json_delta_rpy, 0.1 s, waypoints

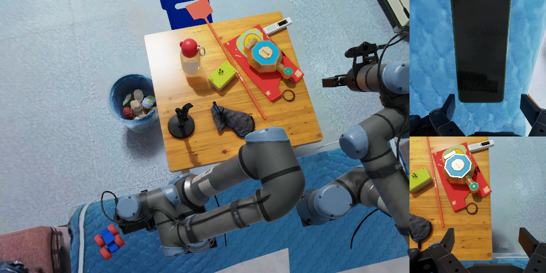R 374 -310 418, 47 1 -88, -1 -100 -1, 88. L 117 415 44, 1 -7 -100, 100 10 0, 88. Camera -18 221 1357, 30 -6 -95, -21 -98 0

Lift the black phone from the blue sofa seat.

{"left": {"position": {"x": -4.3, "y": 1.2, "z": -10.3}, "rotation": {"roll": 0.1, "pitch": 0.0, "yaw": 0.2}}}
